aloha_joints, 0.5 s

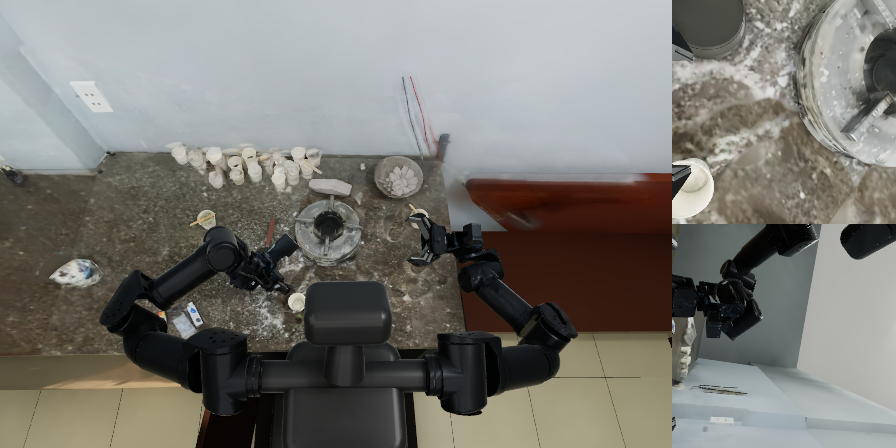R joints -18 -58 46 -95 -73 -37 72, 371 -170 253, -6 94 34, 98 0 18, 106. L joints -35 59 -39 -128 114 83 45, 312 178 92, 22 -27 -94, -75 -66 1, 77. Camera -96 18 1245, 46 0 -89, 0 -100 0
[-0.618, 1.031, -0.686, -2.240, 1.983, 1.442, 0.794, 0.72, -0.320, -1.020, 0.794, -1.650, -1.279, -0.650, 1.250, 1.00]

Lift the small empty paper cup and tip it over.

[-0.696, 1.050, -0.950, -2.358, 2.165, 1.268, 1.067, 0.71, -0.320, -1.020, 0.794, -1.650, -1.279, -0.650, 1.250, 1.00]
